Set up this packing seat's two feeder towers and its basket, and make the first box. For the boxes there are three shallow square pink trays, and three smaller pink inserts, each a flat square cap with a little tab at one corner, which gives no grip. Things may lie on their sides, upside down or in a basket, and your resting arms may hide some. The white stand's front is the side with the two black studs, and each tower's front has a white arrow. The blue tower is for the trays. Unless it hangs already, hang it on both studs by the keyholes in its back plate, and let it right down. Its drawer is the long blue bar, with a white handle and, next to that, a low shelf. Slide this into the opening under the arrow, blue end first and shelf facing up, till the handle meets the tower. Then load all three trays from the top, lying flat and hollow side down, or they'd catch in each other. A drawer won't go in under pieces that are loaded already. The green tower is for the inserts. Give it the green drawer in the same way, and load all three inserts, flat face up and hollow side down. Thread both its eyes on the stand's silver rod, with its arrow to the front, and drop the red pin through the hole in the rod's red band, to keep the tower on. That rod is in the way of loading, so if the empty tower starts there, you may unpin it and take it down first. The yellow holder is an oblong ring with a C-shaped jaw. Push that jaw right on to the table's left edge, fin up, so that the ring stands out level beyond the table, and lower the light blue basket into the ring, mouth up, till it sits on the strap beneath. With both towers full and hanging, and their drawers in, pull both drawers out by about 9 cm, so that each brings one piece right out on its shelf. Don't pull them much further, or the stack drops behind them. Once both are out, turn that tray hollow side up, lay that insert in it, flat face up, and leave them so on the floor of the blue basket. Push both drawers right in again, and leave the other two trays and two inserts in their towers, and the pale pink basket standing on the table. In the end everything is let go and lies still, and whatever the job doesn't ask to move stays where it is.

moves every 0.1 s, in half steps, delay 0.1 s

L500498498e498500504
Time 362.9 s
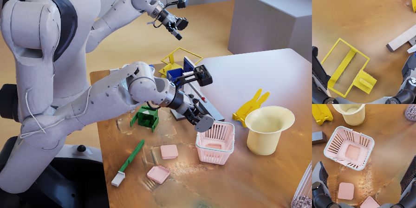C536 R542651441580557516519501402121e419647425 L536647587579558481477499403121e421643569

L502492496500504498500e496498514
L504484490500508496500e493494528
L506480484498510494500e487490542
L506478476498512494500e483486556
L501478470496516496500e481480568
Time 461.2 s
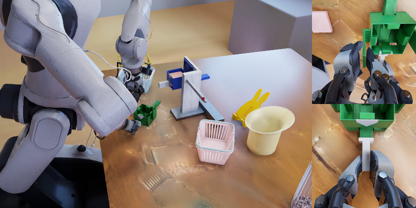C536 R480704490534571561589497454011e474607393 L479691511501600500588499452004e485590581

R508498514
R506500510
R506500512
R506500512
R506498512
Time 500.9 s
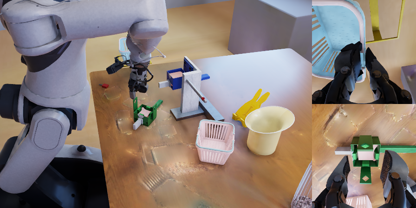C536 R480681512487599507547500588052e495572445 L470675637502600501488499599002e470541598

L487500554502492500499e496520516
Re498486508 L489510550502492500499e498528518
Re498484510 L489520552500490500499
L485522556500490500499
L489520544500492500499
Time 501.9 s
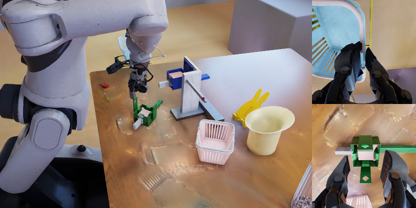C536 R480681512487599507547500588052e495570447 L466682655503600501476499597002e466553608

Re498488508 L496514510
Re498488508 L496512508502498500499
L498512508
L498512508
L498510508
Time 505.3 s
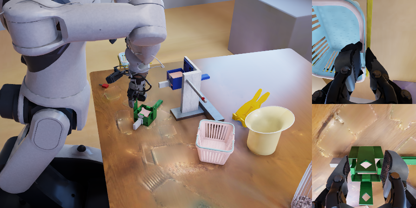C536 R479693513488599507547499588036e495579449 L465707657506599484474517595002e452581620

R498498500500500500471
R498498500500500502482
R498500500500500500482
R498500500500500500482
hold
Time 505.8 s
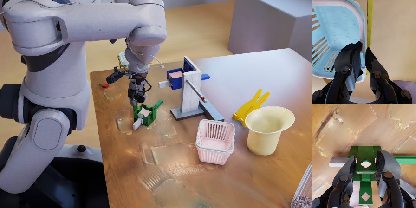C536 R479693512488599507547499588031e495579449 L465707657506599484474517595002e452581620

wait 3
L500500500498500500515
L500500500498500500515
L500500500500498500512
hold
hold
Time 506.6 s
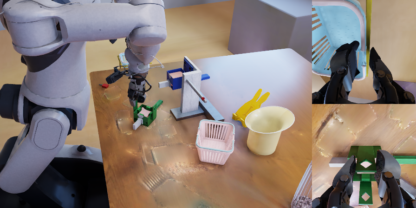C536 R479693512488599507547499588031e495578449 L465707657506599484474517595015e452580620

hold
hold
R500486500 L498474504
R500476500 L496452508
R506478502 L500454508
R508474502 L502452506
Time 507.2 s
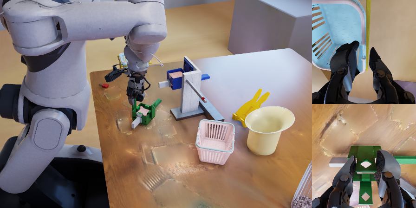C536 R478690512487599507547500588031e495576448 L464700658506598484474517595015e450575622

R506468502 L500444508
R506470504 L502462508
R508480502 L504486502
R506484500 Le484496506
R506484502 Le482498506
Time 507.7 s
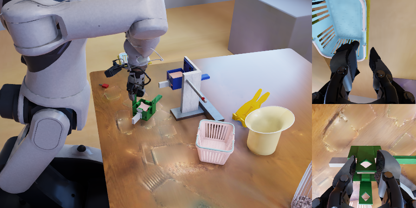C536 R478685512487599507547500588031e495573447 L463694659505599484474517595015e448568623

R506484502 L504500498
R506488502 L506500498
R504494502
R504498502
R504498502
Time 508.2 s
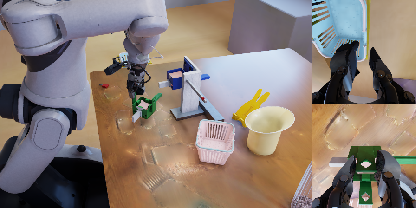C536 R479682513488599507547500588031e495570445 L464694659506598483474518595015e446566623

R504498502
R504498502
R504498502
R504498502
R504498502
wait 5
R511488472 L496500478506482502509
R523476444 L491500454510464502509
R532468421500504500490 L490498420510452502517
R534464413 L488496414512444502512
R540464413500508500490 L488496408512442502518
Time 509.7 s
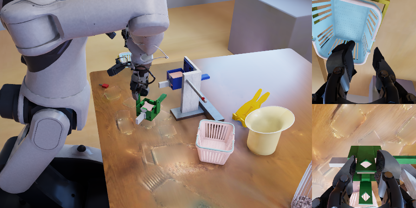C536 R484677500488599507548499588031e495565434 L461694648507600497443507582033e446559622

R546464415500510500490 L486498410512442504512e520464482
R554468423500512500490 L486498408512444504513e518474486
R563470427502514498490 L484498410514444504507
R573472437502516498490 L486500408512442504505
R577474440502520498490 L488502406512442502500
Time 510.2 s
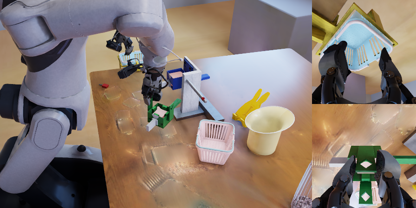C536 R500668480490599509557498582031e491558416 L456694627499599516407493537049e447554620

R585478450502522498490e483476472 L488502408512442502500e488524512
R589480452502522498490e488476484 L486500406510442504500e492536512
R593480452502522496490 L482502410512444506500
R591482452502522496490 L482502408512444504500
R587486464504520498490 L482502408512442504500
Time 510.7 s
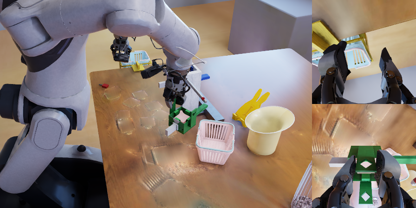C536 R522663469494599513571496570031e488555411 L453693606485596525402490483049e448563621

R586488476504520498490e504490522 L480504408512442506500
R578494496502518498490e513488542 L478504410514444506500
R576496506500512494490 L478502412514446506500
R564500521502510496490 L478500414514446508500
R553506525502508498490e517510554 L480502416514444506500
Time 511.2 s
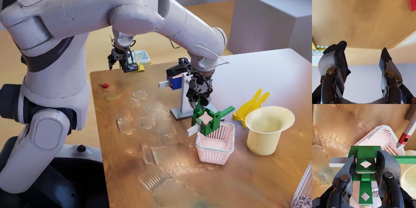C536 R539662468498599515579492561031e490556416 L449694587469591526422491438049e458573617

R549506531502508498490e517508560 L482502416514442506500
R551506529500506496490 L480502416514442506500e537540467
R530506517 L485502428512452504500e529534471
R508504508 L487500440510462504500
R498502504e500490520 L491500468506480504500
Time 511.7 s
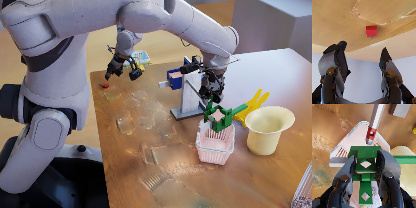C536 R547663473500599516581490558031e493558425 L445694569455587519459499409049e466581611

Re500488520 L498500488
hold
R504498498
hold
hold
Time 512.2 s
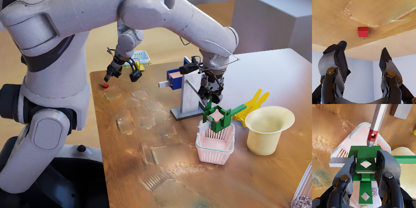C536 R547663473500599517581491557031e493557427 L444694567454587519461499408049e467583610

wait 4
R502508504 L488520506500500500495
R500514506500502500490 L480536512500500500495
R498518506 L476534514
R496516504e502498524 L480528510500500500494
R498514502e501494528 L484526508500502500495
R500510502498502500490 L486524508
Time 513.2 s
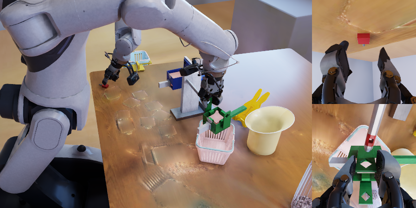C536 R547666475500599517582490557031e493558429 L440701569454587519461500408042e466587610

R502508502 L488518506
R500508502 L490514504
R498508500 L494510502
R498508502e498494522 L494512504
R498508504500502500490e499492526 L494514504
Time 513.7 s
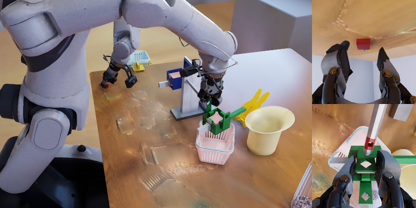C536 R547668475500598518583490555031e493557432 L438704570454587519461500408042e466589609

R498506504498502500490 L492514504e508504492
R498504502 L494510504e508500492
R498504500 L498504504
R498504498
L502500500500500500467
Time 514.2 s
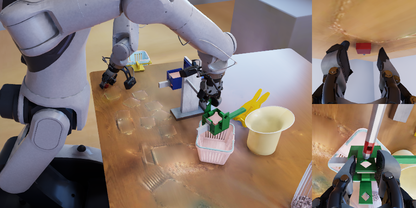C536 R547668476500599517583490555031e493557435 L437706571454587519460500408042e467590608

R498504500 L502500500500500500467
L500500500500500500477
L500500500500500500488
L500500500500500500488
L500500500500500500488
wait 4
R498498502 L500486500
R494498506498502500490 L500470500
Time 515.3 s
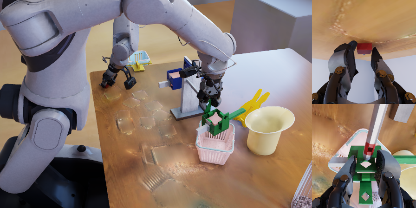C536 R547669476500599516584491554031e493557435 L437704571454587519460500408021e466588609

R492496510 L500462502
R492496512 L500464502
R496498508 L500478502
R498498506e496490518 L500482500
R498498506e496488520 L500480500
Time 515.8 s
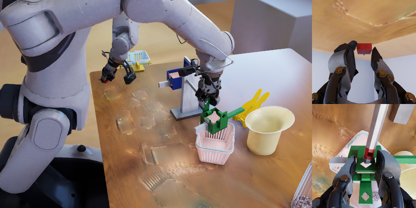C536 R546669478500599516584491553031e493556437 L437698571454587519461500408021e465584611

R498498504 L500480500
R500498504 L500484502
L500490502
R498500506500502500490 L500496500e506490496
R496498508 L498498500e508492496
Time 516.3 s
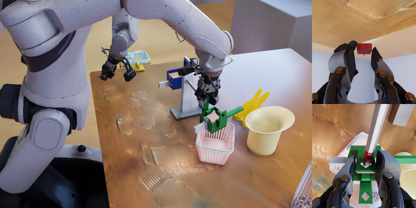C536 R545668479500599516584491553031e493555440 L438695571454587519461500408021e465582612

R496498510e496490518
R494498512e494490520
R498498506
R498500502
hold
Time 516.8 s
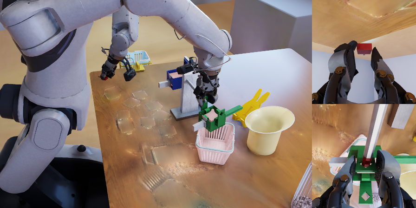C536 R545668481500599516584491553031e492554442 L437695571454587520460500408021e464580613

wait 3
R498498508500506498490 L512494490486500488490
R494498514500512498490 L526488477472500479490
R490498520500512500490 L533482471461500473490
R490498524500512500490 L539480467457500469490
R491498528502514500490 L541478467457496465490
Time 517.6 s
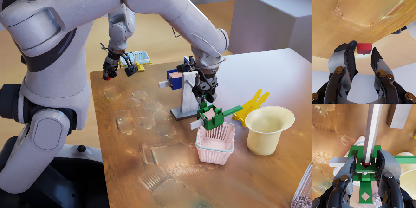C536 R544668484503599516589490545031e492553444 L444692564471596496457483411021e451576620

R489500528502516500490 L541478465457494463490
R489500528500514500490 L543476465461490461490
R487500530500508500490 L543476465465486461490e380500520
R487498536 L545476463467484459490
R487498536 L545476463471484457490
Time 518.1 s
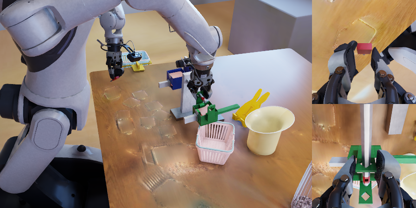C536 R541668491504599516593490535031e491553447 L456686554508592462454469417021e426573628

R487498538 L545474461475484452490
R487498538e504510500 L541474457479486452490
R493500526e506512490 L541474457485490452490
R496500514 L539476453489496450490
L537476449495502450490
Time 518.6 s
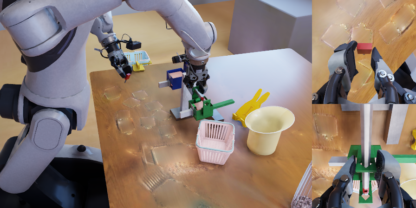C536 R538668498504599516593490536031e491554449 L471678544553569451451477416021e428576627

L537480447499506450490
L533482451499508458490
L527488461499508466490
L516494480500504480490
L502500492
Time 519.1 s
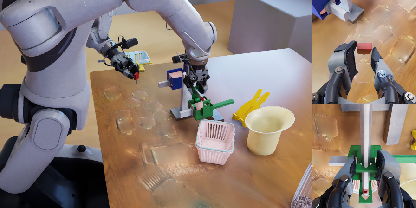C536 R538668498504599516593490536031e491554449 L480673534571547448443495418021e446585622

L500502502
hold
hold
R498500504496500498490
R496500506494500498490
R494500512
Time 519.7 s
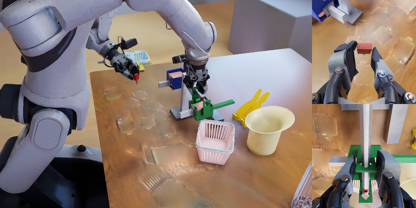C536 R538668498505599514593490536031e491554449 L479673534571547448443496418021e447586622

R496498514
R496498514
R494500512e506510490
R494500514e506512488
R494500514
